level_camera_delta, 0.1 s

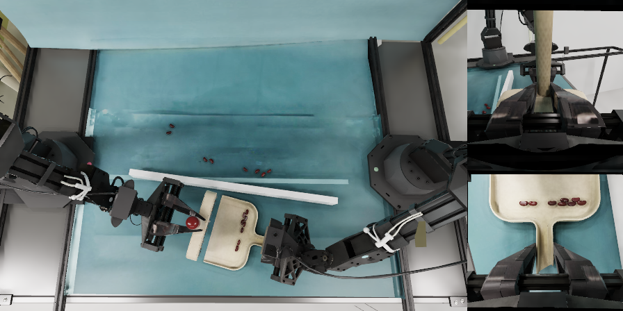R 109 776 -25, -50 86 13, 27 2 96, 25. L -58 643 18, 96 -10 -26, -27 1 -96, 18. Camera 795, 3 97 25, 100 -3 0

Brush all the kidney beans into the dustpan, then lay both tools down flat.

R504509502500501497475 L501495500500500498482
